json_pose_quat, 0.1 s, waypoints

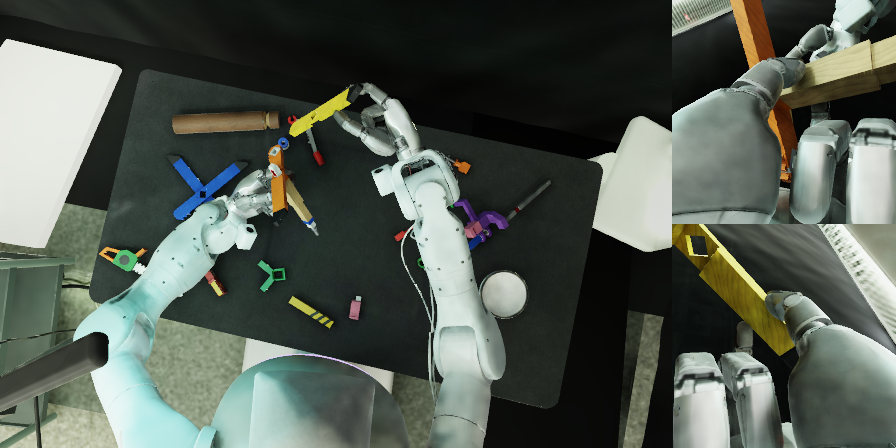R 629 44 355, 9 100 3, -94 8 33, 23, tips -48 -80 197, -46 -112 198, -27 -79 96, -7 -82 91, 12 -87 82. L 481 132 220, -1 -73 68, 74 -47 -49, 15, tips -46 84 191, -49 112 194, -26 78 96, -7 82 92, 11 86 82. Camera 381 10 1287, 4 1 -100, 16 -99 0
{"right": {"position": [0.629, 0.044, 0.355], "rotation": [0.440, -0.376, 0.586, 0.567], "gripper": 0.023, "thumb": [-0.048, -0.080, 0.197], "index": [-0.046, -0.112, 0.198], "middle": [-0.027, -0.079, 0.096], "ring": [-0.007, -0.082, 0.091], "little": [0.012, -0.087, 0.082]}, "left": {"position": [0.481, 0.132, 0.220], "rotation": [0.365, 0.167, 0.365, -0.840], "gripper": 0.015, "thumb": [-0.046, 0.084, 0.191], "index": [-0.049, 0.112, 0.194], "middle": [-0.026, 0.078, 0.096], "ring": [-0.007, 0.082, 0.092], "little": [0.011, 0.086, 0.082]}}

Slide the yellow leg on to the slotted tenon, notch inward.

{"right": {"position": [0.589, 0.085, 0.323], "rotation": [0.415, -0.235, 0.540, 0.693], "gripper": 0.000}, "left": {"position": [0.481, 0.132, 0.219], "rotation": [0.365, 0.168, 0.365, -0.840], "gripper": 0.000, "thumb": [-0.046, 0.082, 0.192], "index": [-0.049, 0.111, 0.194]}}
